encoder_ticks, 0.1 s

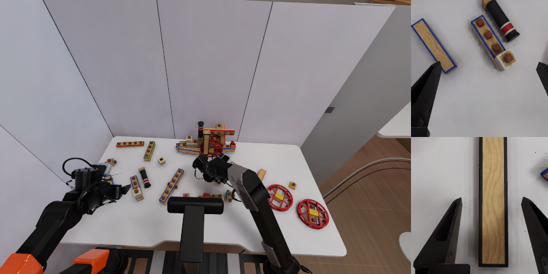R joints 43 132 -102 49 -45 78, 397 -127 33, 56 -43 -71, -62 -78 -1, 59. L joints -1 60 -51 34 0 1, 225 327 175, 69 -1 -72, -3 -100 -1, 97. Camera -100 -13 808, 70 -1 -72, 3 -100 4
2534,3548,883,2606,1535,2930,59,2037,2729,1463,2433,2052,2061,97

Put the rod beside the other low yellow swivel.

2525,3551,901,2582,1537,2919,60,2037,2729,1463,2433,2052,2061,97
